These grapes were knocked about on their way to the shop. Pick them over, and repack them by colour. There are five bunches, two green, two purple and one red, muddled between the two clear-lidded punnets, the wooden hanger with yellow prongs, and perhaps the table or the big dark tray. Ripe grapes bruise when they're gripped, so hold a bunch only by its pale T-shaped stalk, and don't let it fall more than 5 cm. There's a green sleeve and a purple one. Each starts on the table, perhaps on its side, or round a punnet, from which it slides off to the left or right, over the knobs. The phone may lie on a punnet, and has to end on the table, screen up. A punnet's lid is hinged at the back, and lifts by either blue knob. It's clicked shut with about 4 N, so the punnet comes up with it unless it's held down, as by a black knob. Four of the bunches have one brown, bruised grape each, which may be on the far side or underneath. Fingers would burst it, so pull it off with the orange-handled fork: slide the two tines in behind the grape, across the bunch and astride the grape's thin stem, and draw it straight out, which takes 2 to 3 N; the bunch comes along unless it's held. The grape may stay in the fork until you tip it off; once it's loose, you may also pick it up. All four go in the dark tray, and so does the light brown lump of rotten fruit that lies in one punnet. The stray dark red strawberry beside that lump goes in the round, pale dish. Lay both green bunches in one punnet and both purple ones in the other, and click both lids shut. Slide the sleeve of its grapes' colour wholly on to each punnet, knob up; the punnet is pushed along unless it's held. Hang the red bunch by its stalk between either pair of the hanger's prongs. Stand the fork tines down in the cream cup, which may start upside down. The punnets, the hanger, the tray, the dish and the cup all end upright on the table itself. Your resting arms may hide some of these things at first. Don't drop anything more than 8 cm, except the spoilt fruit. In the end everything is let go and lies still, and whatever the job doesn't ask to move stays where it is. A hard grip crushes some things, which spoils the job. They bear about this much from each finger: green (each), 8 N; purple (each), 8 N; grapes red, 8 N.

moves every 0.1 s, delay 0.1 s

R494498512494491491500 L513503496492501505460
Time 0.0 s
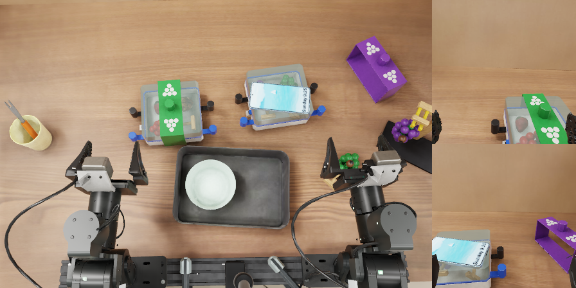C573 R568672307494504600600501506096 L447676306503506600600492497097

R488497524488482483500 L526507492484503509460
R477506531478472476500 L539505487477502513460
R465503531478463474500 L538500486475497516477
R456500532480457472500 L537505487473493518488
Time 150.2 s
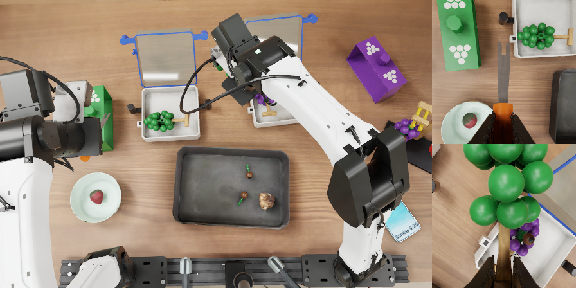C573 R511691348501593537565471570011 L439672306511593535599488501015

R457507501500470498500
R457507501500469498500
R456507500500469497500
R460510499499470496500
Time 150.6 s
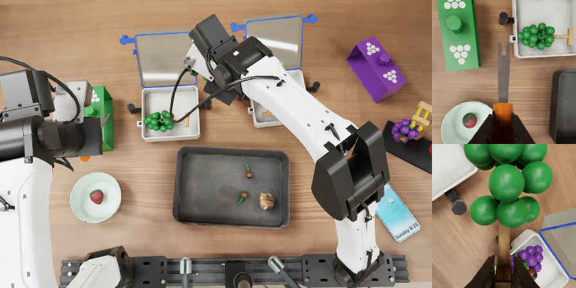C573 R498691349493592538542468585011 L439672306511593535599488501015

R465512497499471495500
R468514498499472495500
R468513499499473495500
R464512499499472495500
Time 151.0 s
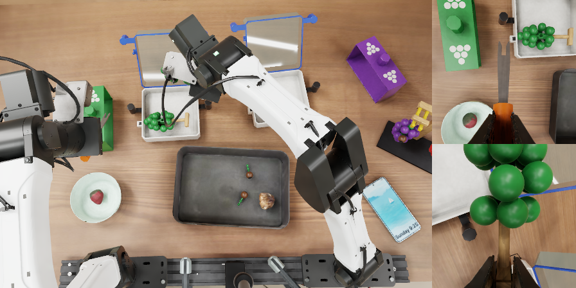C573 R488693350488592538518465592011 L439672306511593535599488501015

R461510498499470496500
R470509496498477498500
R482508495498485500500
R492507494497492500500
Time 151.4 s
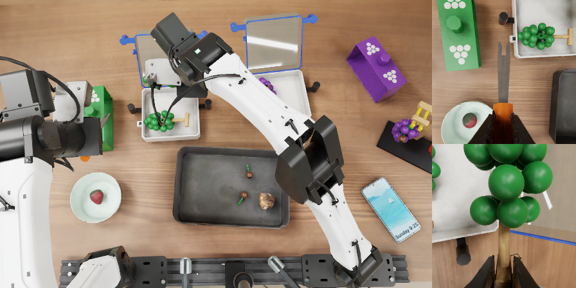C573 R479694350484592535496464593011 L439672306511593535599488501015

R495506495497495501500
R495506495497496501500
R495507495497496501500
R496507496497497501500
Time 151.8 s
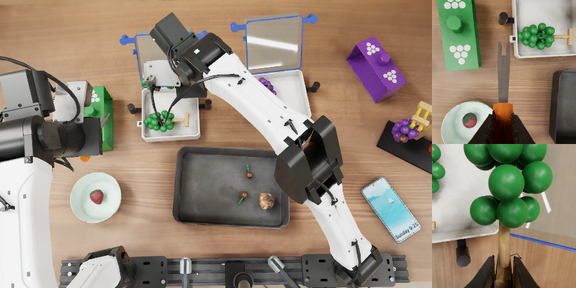C573 R479694350483592534494464593011 L439672306511593535599488501015

R497506497
R498505498
R500502499
hold
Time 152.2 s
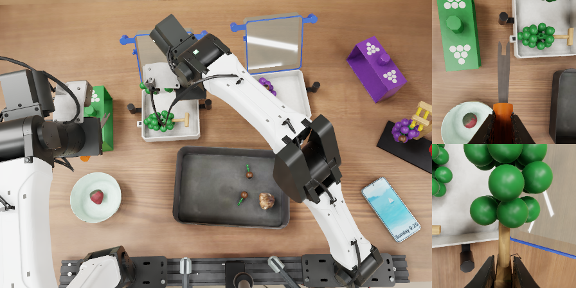C573 R478696349482593532492466594011 L439672306511593535599488501015

hold
hold
R503508499505500500500
R504516498510499500500
R510526492510499498500
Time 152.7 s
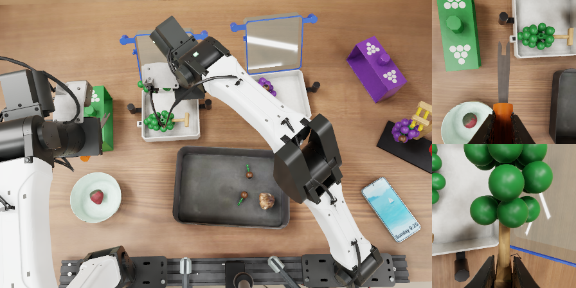C573 R477702350479591535492463592011 L439672306511593535599488501015

R510520491511499499500
R508509495510500500500
R507505497507500500500
R506508498504501499500
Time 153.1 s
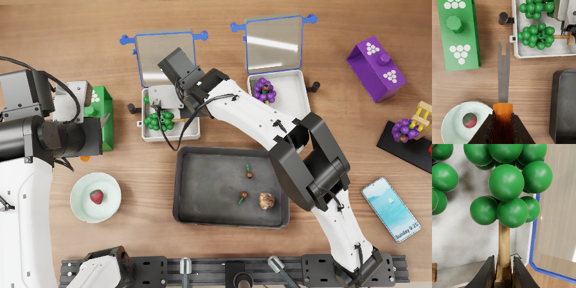C573 R478715348478589541490457590011 L439672306511593535599488501015

R506514498502501498500
R504506501502501499500
R501501502502501501500
R502501502
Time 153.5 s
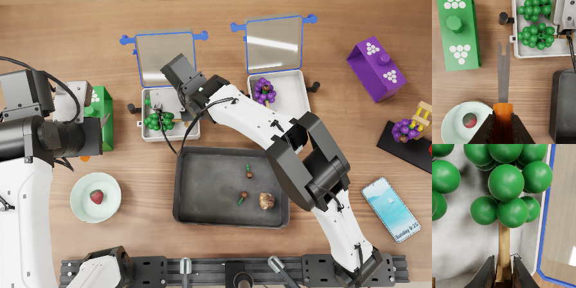C573 R477716348476587543491454589011 L439672306511593535599488501015

R503502500
R505503499
R505503499
R505503499500501498519
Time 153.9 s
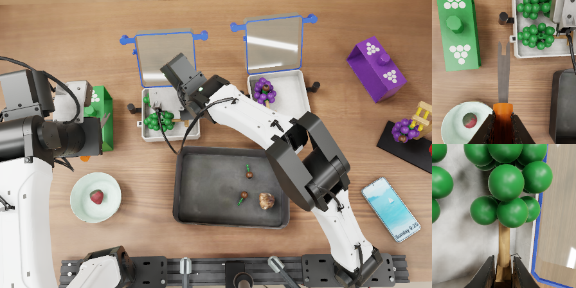C573 R477715349476587543491454588011 L439672306511593535599488501015

R505503499500501498519
R505503499500501498510
R505503499
R504503499
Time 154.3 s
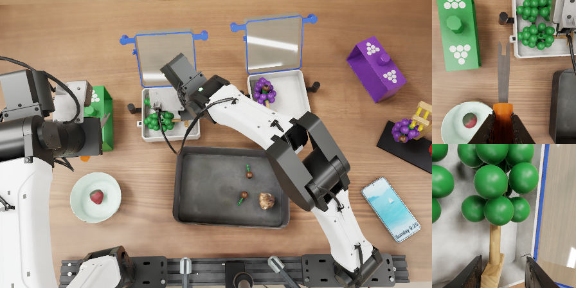C573 R477716348476587543491454588030 L439672306511593535599488501015

R503501500
R502500500
hold
hold
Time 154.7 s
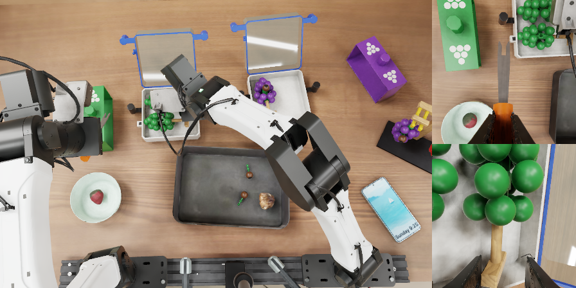C573 R478717348477587543491454588030 L439672306511593535599488501015

hold
R500487497501500501500
R501476494501501502500
R504466490502501502500
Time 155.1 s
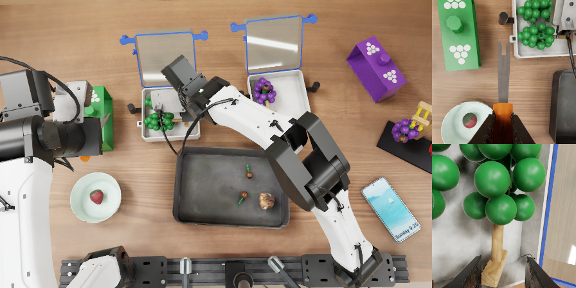C573 R479718347479588542490456589030 L439672306511593535599488501015

R504455489504501503500
R500435494506502505500
R497422499506503507500
R512415506505513510520
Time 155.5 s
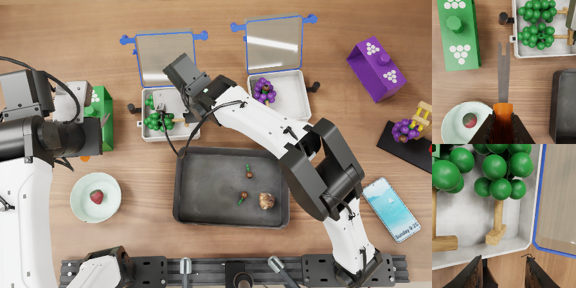C573 R482706343480589542491456589030 L439672306511593535599488501015

R525408514504523514520
R541438509501535518509
R552472508498545520500
R559503499493550521500
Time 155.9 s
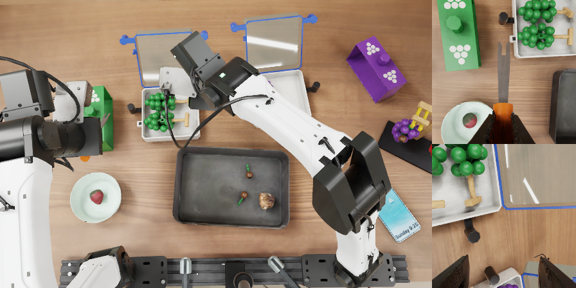C573 R492687345482586549521455587049 L439672306511593535599488501015

R557519495489551521500
R550521493488551522500
R543515493489550523500
R540513493491550523500
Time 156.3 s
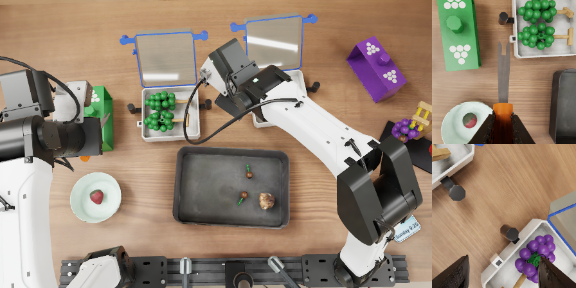C573 R512697343493590543567473569049 L439672306511593535599488501015

R540514494491550523500
R540511495492548522500
R539507496493546521500
R523498498497532516500
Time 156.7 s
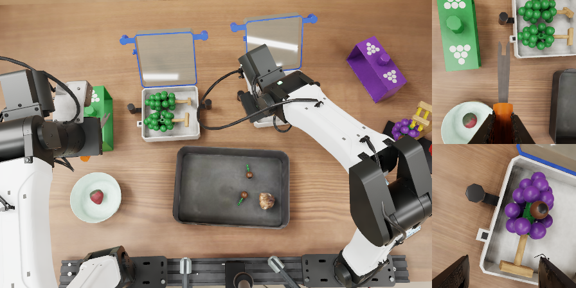C573 R528705342499593536595490529049 L439672306511593535599488501015

R507492501500519512500
R497490502501509508500
R496490501501504506500
R496490502502502505500
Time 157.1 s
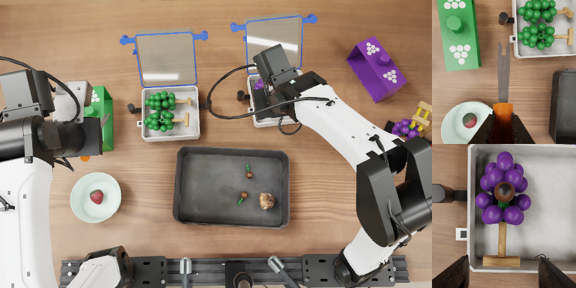C573 R531705342499594535599496514049 L439672306511593535599488501015

R497490502502501504500
R498492502502501503500
R499495502
R499498501
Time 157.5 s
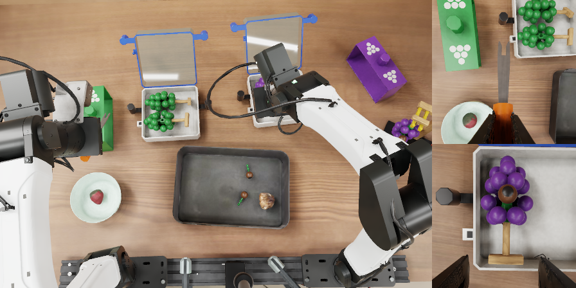C573 R530703342496593536599499512049 L439672306511593535599488501015

hold
hold
R502514497499500499500
R505528493498500498500
R508542487496500497500
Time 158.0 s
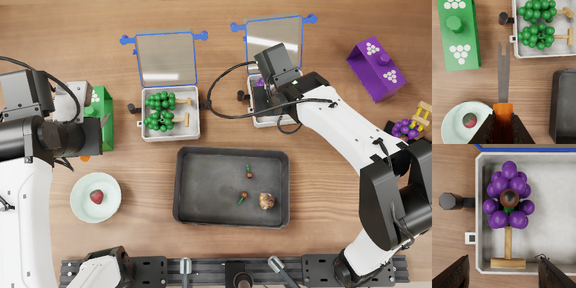C573 R530705342495592538599500512050 L439672306511593535599488501015

R507535488495500497500
R505531490495500497500
R502531493496499497500
R501527494497499498500
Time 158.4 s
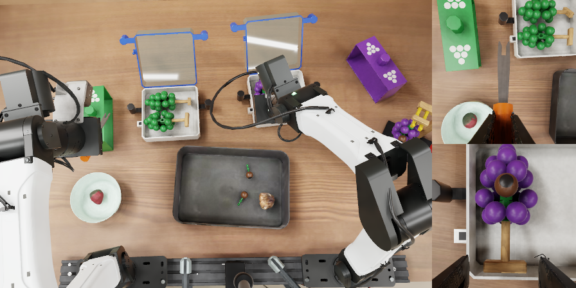C573 R531710341495592539599501512050 L439672306511593535599488501015

R501523494498500499500
R500517495
R501515495497500499500
R501514495496499498500
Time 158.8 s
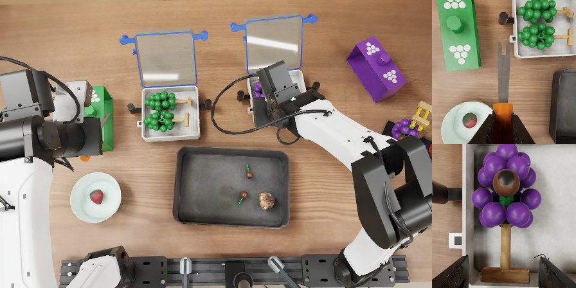C573 R531713341494591540599501512050 L439672306511593535599488501015

R501513495496499498500
R501513495496499498500
R501513495496499498500
R501513495496499498492
R501510496497499498492
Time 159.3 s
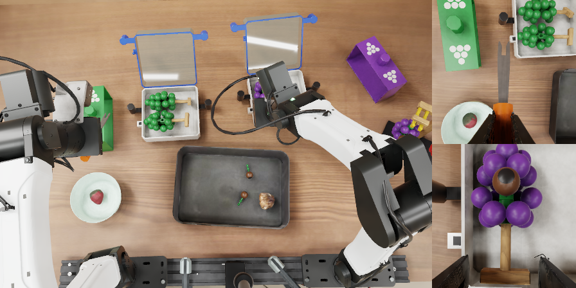C573 R531715340495592539599501512046 L439672306511593535599488501015

R501506497498500499488
R500503498499500499492
R500502498
R500501498
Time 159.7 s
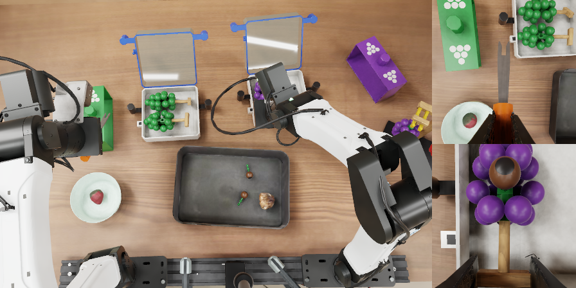C573 R531716340495592538599500512036 L439672306511593535599488501015

R500502499
R501501499
R498488504502500501500
R495475509504499502500
R496463513505499502500
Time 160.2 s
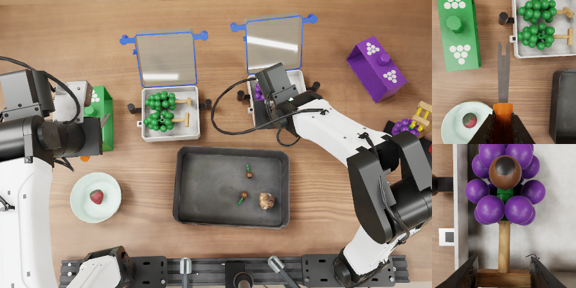C573 R532716339496593535599500512036 L439672306511593535599488501015

R497452518507499503500
R493447525509499504500
R492445531509498505500
R492447534509499505500
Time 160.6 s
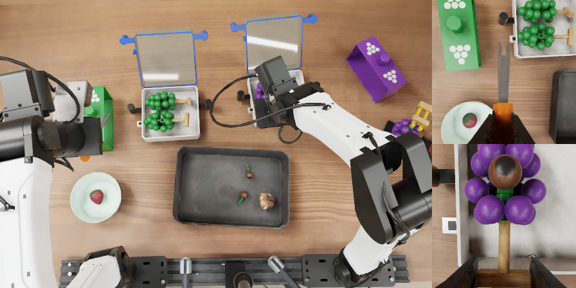C573 R531710339497595531599499513036 L439672306511593535599488501015

R493453534508499504500
R495468524507500503500
R496482516506500502500
R498491508504500501500
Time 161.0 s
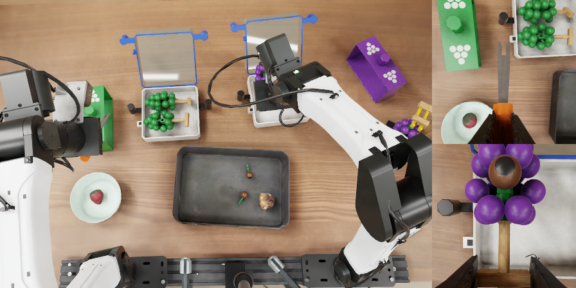C573 R530702345496594534599500513036 L439672306511593535599488501015

R498493506504501501500
R498493505504501501500
R498493505504501501500
R499493505503501501500
R499493506504501501500
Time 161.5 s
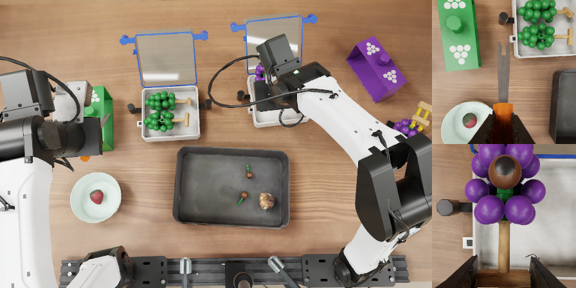C573 R530703345496594534599500513036 L439672306511593535599488501015

R499492506504501501500
R499493506504501501500
R500493504
R500494503
R500494502
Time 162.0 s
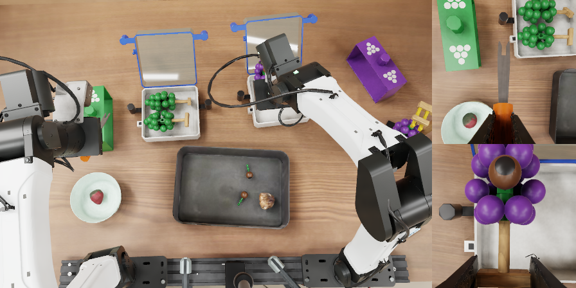C573 R530702346495593536599501512036 L439672306511593535599488501015

R501494502
R501495502
R501495501
R500495501
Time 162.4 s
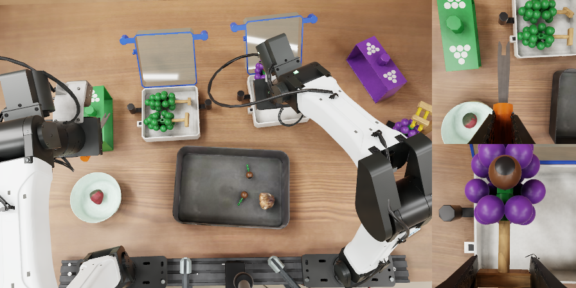C573 R530702346495593536599500512036 L439672306511593535599488501015

R500495500
R500496500
R500496500
hold
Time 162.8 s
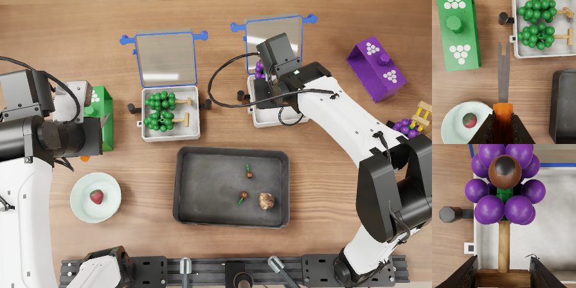C573 R530701346495593537599500512036 L439672306511593535599488501015

hold
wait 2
R499476502501500501500 L518503492493509496490
R498451505503500502500 L535507484487519491490
R492430501503498506500 L555510477480530485490
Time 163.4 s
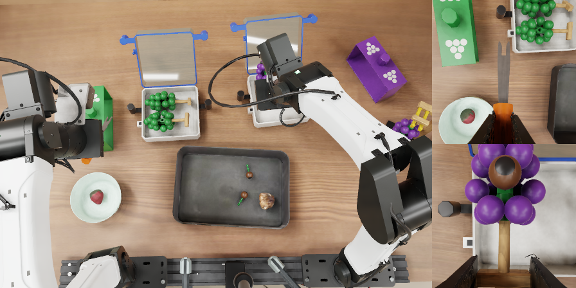C573 R532699343497594533599499512036 L443674301516595525599484497015

R484417499504497511500 L566509474478537481490
R479434470493493516500 L571509471477540478490
R473456446484489520500 L573508470477540476490
R471483426474486523500 L569509471479537476490
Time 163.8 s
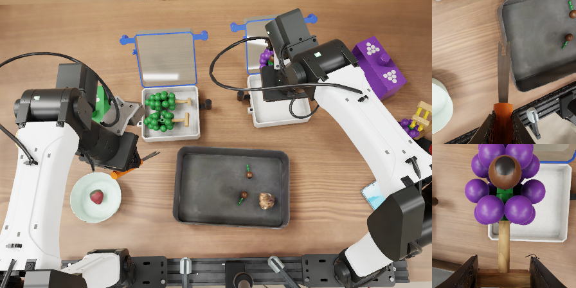C573 R530678334489596526599507514036 L463678290537591483586460470015

R468496419470485525500 L566511472480533477490
R467505414468484526500 L554516482487521483490
R467508413467485527500 L545522489491511488490
R466514423470487528500 L526512495497504493490
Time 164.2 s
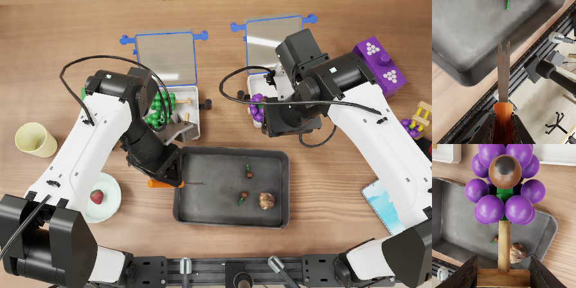C573 R525679308469595493593532518036 L481684284543580458567441456015

R466520431473489528500 L511500496498502496490
R470531440475491525500 L503495498
R474537445475492522500 L503495499
R479533454479493519500 L503495499
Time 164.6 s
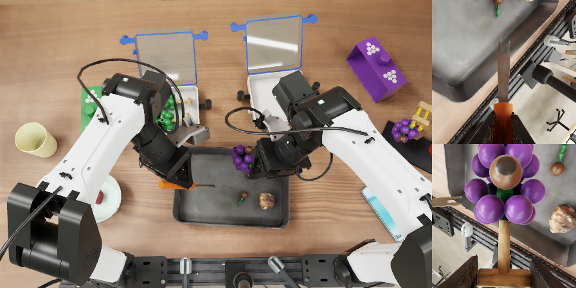C573 R518691288452582468583554514036 L483686283543579456566439456015

R481528461482494517500 L503495500
R485516474486496513500 L503495500
R489507483489497509500 L503495500
R490499492493498507500 L503496501
